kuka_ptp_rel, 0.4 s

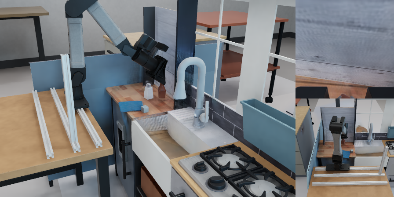R joints -12 92 37 18 -14 -10, 386 -49 86, 82 7 -57, 9 -100 0, 14. Camera -195 -1178 534, 38 84 -38, 91 -41 0

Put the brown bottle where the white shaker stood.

PTP_REL {A1 0.02, A2 0.23, A3 0.00, A4 0.24, A5 0.05, A6 0.05}
GRIP(0.0)
